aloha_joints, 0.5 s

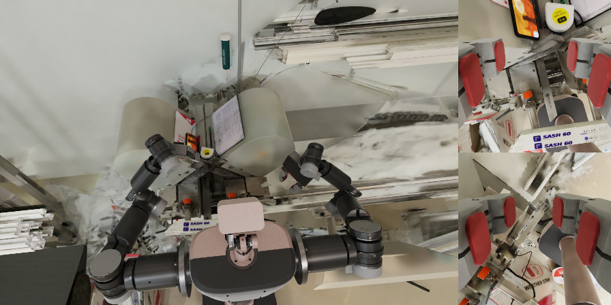R joints -47 79 -138 109 40 -117 -63, 437 -299 137, 16 8 -98, -82 -54 -17, 53. L joints -159 -107 131 -88 -27 123 -46, 530 186 335, 42 -12 -90, -27 -96 0, 84. Camera -197 33 1428, 56 -3 -83, -10 -99 -3
[-2.768, -1.869, 2.279, -1.534, -0.470, 2.152, -0.798, 0.79, -0.822, 1.380, -2.405, 1.904, 0.694, -2.034, -1.094, 0.50]

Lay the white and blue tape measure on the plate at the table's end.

[-2.738, -1.878, 2.323, -1.490, -0.427, 2.052, -0.786, 0.79, -0.852, 1.433, -2.438, 1.853, 0.597, -1.991, -0.969, 0.47]
